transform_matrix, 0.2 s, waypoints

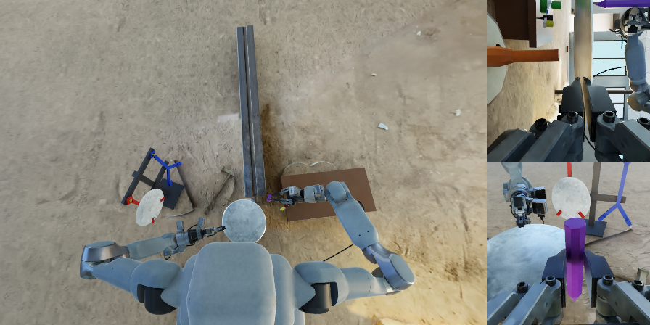R 340 -138 375, 0 94 -34, 100 0 0, 16. L 219 70 256, 24 -97 -1, 1 -1 100, 3. Camera 79 -26 1516, 36 1 -93, 0 -100 -1
right matrix: 0.001 1.000 0.001 0.340 0.343 -0.001 0.939 -0.138 0.939 -0.001 -0.343 0.375; gripper: 0.016
left matrix: 0.970 0.006 0.244 0.219 0.244 -0.011 -0.970 0.070 -0.003 1.000 -0.012 0.256; gripper: 0.003

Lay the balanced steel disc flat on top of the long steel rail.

right matrix: 0.000 1.000 0.000 0.340 0.344 0.000 0.939 -0.138 0.939 0.000 -0.344 0.375; gripper: 0.000
left matrix: 0.960 -0.010 0.279 0.250 0.279 0.015 -0.960 0.057 0.005 1.000 0.018 0.271; gripper: 0.000
